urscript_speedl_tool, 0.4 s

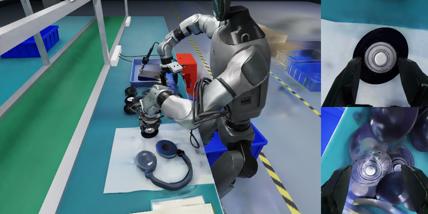R 54 481 862, 20 95 -23, -83 4 -56, 60. L -38 533 588, -6 94 33, 97 -3 25, 44. Camera 555, 1 58 81, 100 -1 0

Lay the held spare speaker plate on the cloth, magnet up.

speedl(in_tool([-0.013, -0.009, 0.002, 0.02, -0.09, -0.03]), a=5) # right
rq_move(70) # right
speedl(in_tool([-0.002, -0.001, 0.006, 0.00, 0.00, 0.00]), a=5) # left
rq_move(255) # left
